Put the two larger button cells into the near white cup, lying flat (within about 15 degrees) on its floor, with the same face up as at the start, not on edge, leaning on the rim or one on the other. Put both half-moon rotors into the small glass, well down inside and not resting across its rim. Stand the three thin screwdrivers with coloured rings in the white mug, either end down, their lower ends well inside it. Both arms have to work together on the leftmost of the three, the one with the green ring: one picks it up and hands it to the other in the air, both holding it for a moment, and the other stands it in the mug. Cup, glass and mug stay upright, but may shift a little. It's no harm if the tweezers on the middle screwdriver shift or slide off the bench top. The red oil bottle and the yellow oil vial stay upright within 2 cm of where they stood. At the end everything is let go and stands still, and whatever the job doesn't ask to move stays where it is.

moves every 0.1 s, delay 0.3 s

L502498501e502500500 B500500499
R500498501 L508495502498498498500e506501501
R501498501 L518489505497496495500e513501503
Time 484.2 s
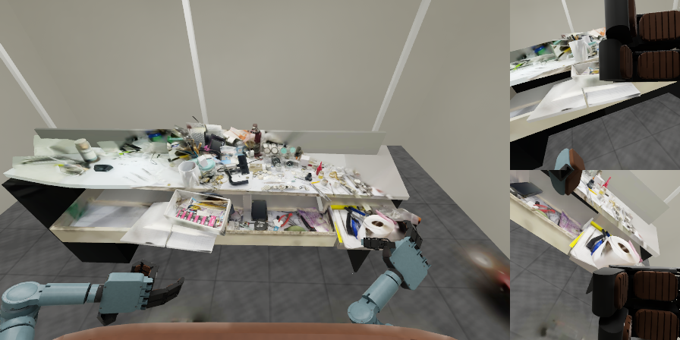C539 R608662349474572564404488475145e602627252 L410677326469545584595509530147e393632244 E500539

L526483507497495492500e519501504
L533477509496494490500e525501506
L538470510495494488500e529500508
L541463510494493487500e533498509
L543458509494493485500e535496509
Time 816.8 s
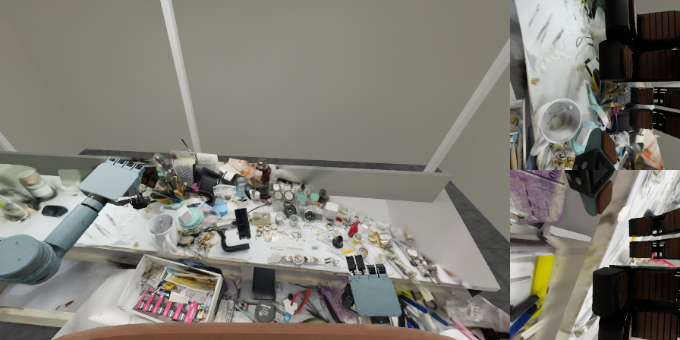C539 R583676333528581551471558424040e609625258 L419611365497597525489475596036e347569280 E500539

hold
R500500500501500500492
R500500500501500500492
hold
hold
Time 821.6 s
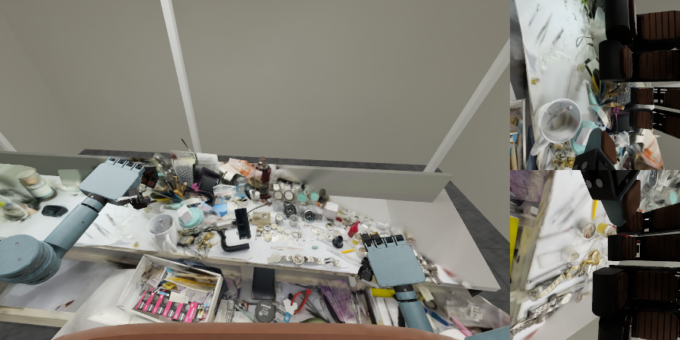C539 R592654341526586545474551418000e637605271 L419611365497597525489475596036e347569280 E500539

R512498509497498500500
R512497509497498500500
R513497508497499500500
R513497508497499500500
R509498507
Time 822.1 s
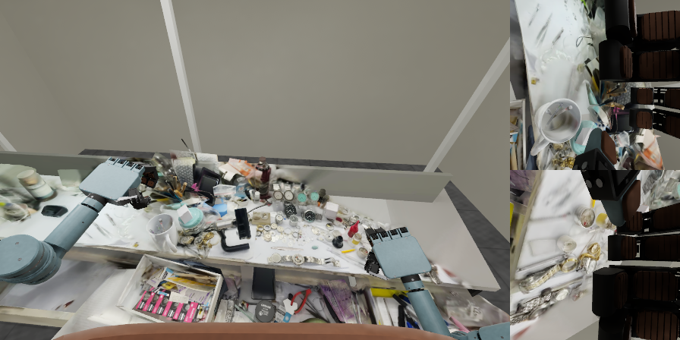C539 R597653345524588540477545414000e643600272 L419611365497597525489475596036e347569280 E500539

R508499508497499500500
R509500509496498500500
R511498511497498500500
R510498511497498500500
R510498511497499499500
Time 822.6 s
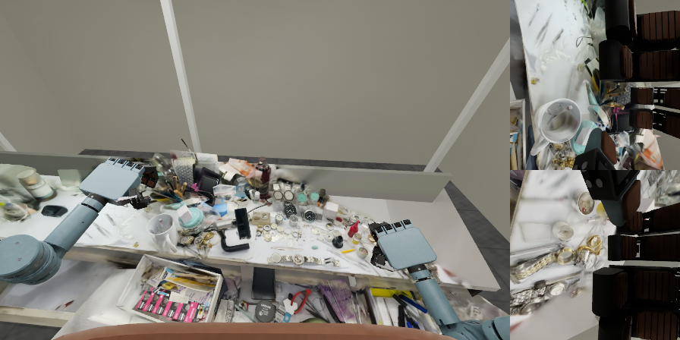C539 R602653349522591535479540411000e648594272 L419611365497597525489475596036e347569280 E500539

R511498511497499499500
R509499510497498500500
R508500511497499500500
R507501513497499500500e503498496
R506501513e503500496
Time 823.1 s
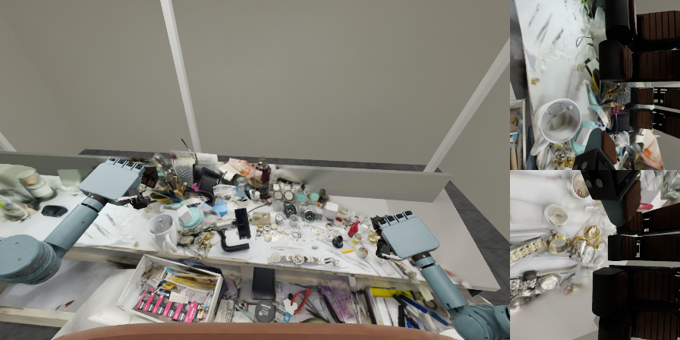C539 R606652354521593530483533407000e651589272 L419611365497597525489475596036e347569280 E500539

R506502512498499500500
R505502513497499500500
R506500513498499499500
R504501512498499499500
R502502513498499500500e498503500
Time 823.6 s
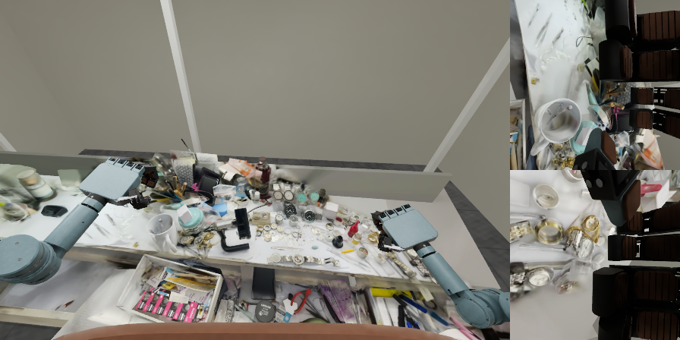C539 R610654361520595525484528405000e652587272 L419611365497597525489475596036e347569280 E500539

R501503514498499500500e497505499
R502505513498499500500
R501503514498499500500
R502503514498499499500
R501501509
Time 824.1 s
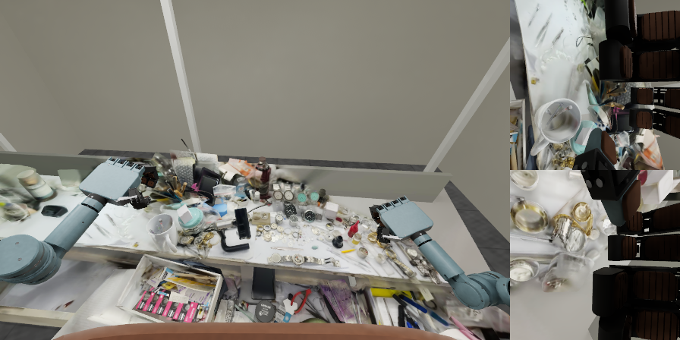C539 R612656367519596521486524404000e651587273 L419611365497597525489475596036e347569280 E500539

R501502508499499500500
R500504510e496506501
R501504511498499499500e495507500
R500504510
R500502510499499500500
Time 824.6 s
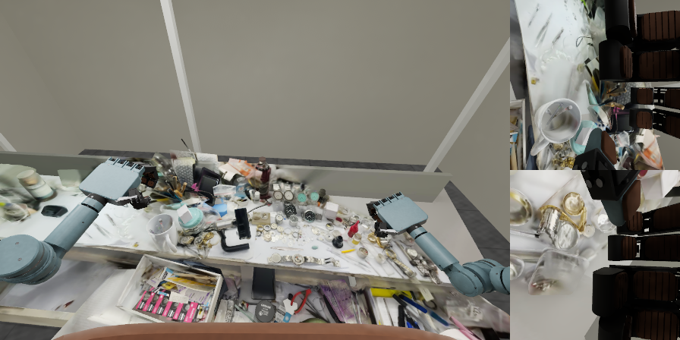C539 R612657374520596518488521403000e648587277 L419611365497597525489475596036e347569280 E500539

R500503508
R501503507499499500500
R500503506
R500501507499500499500
R499501504
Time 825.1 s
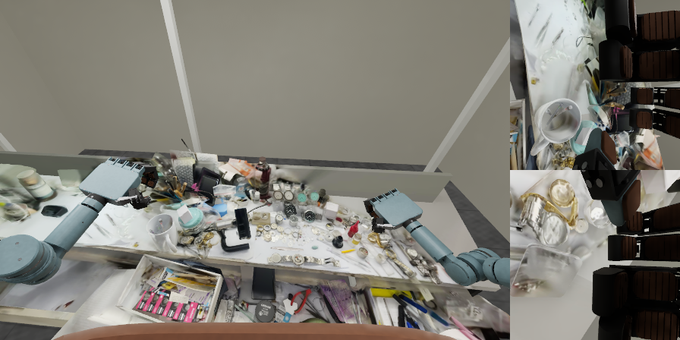C539 R613659377518597516489518402000e646589278 L419611365497597525489475596036e347569280 E500539

R500502501e499507495
R500504500e499509494
R500505500
R499504500
R499504500
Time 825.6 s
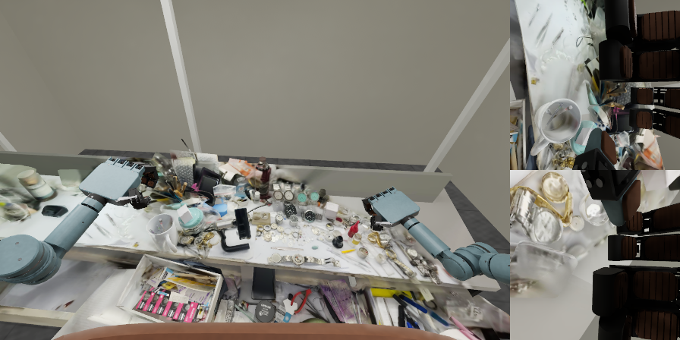C539 R613660379519597515489517402000e644590279 L419611365497597525490475596036e347569280 E500539

R499504500
R500503500
R500502500
R499502501
R499503500
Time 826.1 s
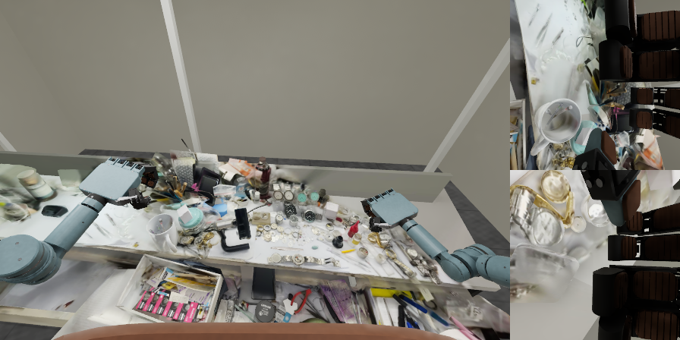C539 R613662379519597515489517402000e643592279 L419611365497597525489475596036e347569280 E500539

R500502500
R500502500
R499502500
R499503500499499500500
R499503500
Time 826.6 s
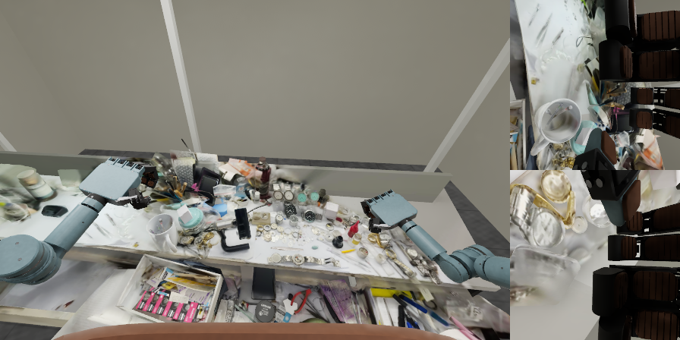C539 R612663379519597515489517402000e642593279 L419611365497597525489475596036e347569280 E500539

R500502500e499507496
R500502500e499507495
R500503500
hold
hold
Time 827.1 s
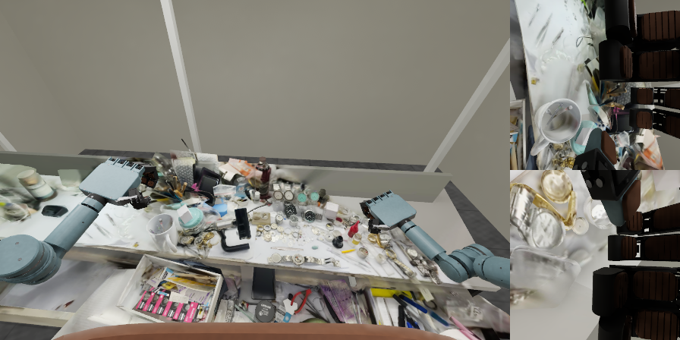C539 R612665379519597514490516402000e642594279 L419611365497597525489475596036e347569280 E500539

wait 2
R500501500
R500502500
R500502500
R500503500
R500503500
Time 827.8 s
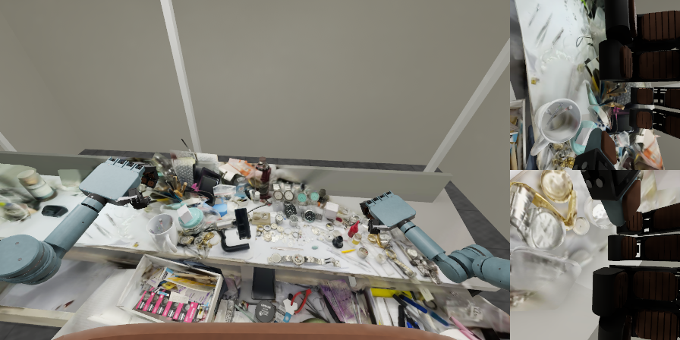C539 R612665380519597514490517402000e641595279 L419611365497597525489475596036e347569280 E500539

R499503500
R500502500
R500502500
R500502500
R500503500
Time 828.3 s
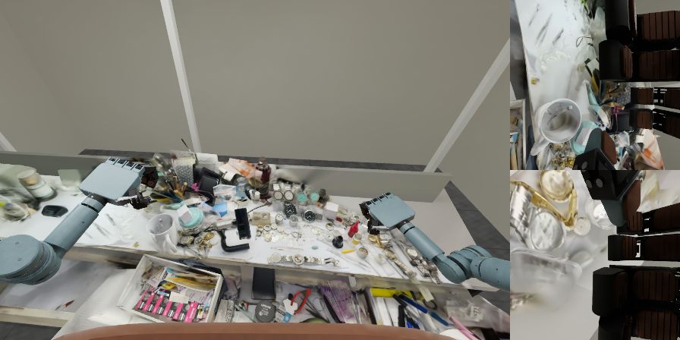C539 R612666380519597514490517402000e640596279 L419611365497597525489475596036e347569280 E500539

R500503500
R499503500
R499503500
hold
hold
